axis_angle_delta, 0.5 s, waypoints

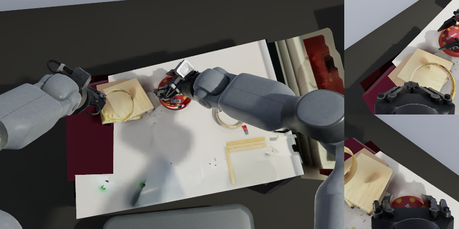R 628 14 22, 39 42 -82, 74 -67 1, 66. L 581 182 83, 32 -27 -91, -65 -76 0, 2. Camera 118 33 1376, 29 -3 -96, -10 -99 0

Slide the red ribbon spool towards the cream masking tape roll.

right position: -6.2 -2.8 -0.1; rotation: 0.43 0.52 -0.74 0.5; gripper: 6.6
left position: 0.0 0.0 0.0; rotation: 0.87 0.43 0.24 0.1; gripper: 0.0
